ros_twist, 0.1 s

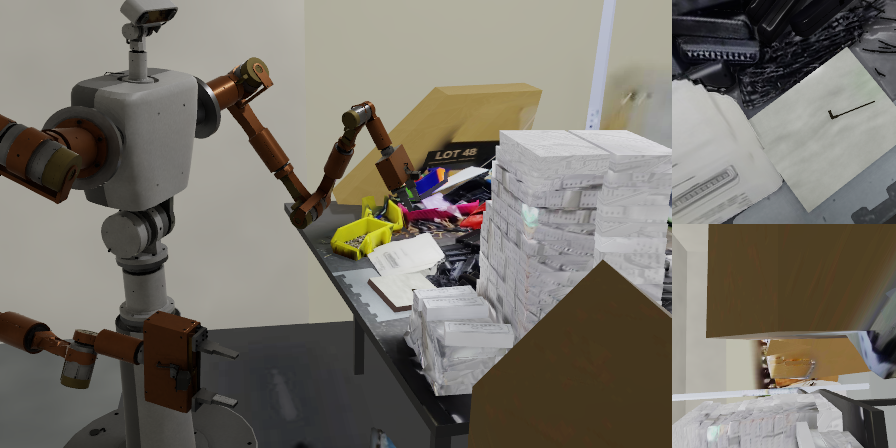R 492 -475 231, 100 -3 -8, -8 0 -100, 84. L 582 466 253, 48 1 -88, 2 -100 0, 84. Base. Camera 987 -1388 876, -30 89 -34, 95 32 0

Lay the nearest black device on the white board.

right_twist: {linear: {x: 0.000, y: 0.000, z: 0.000}, angular: {x: 0.00, y: 0.00, z: 0.00}}
right_gripper: {position: 0.084}
left_twist: {linear: {x: 0.000, y: 0.000, z: 0.000}, angular: {x: 0.00, y: 0.00, z: 0.00}}
left_gripper: {position: 0.084}
cmd_vel: {linear: {x: 0.048, y: -0.013}, angular: {z: -0.09}}
